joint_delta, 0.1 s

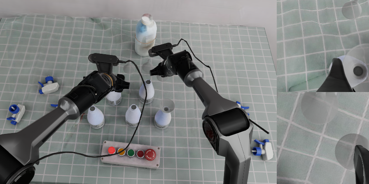R joints 19 124 -99 -5 43 6, 497 -109 52, 40 12 -91, 29 -96 1, 9. L joints -37 96 -75 24 42 -40, 387 81 161, 57 -8 -82, -13 -99 0, 47. Camera -2 3 861, 44 -2 -90, 2 -100 3

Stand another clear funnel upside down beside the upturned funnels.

R500500500500500500519 L500494477488527516494
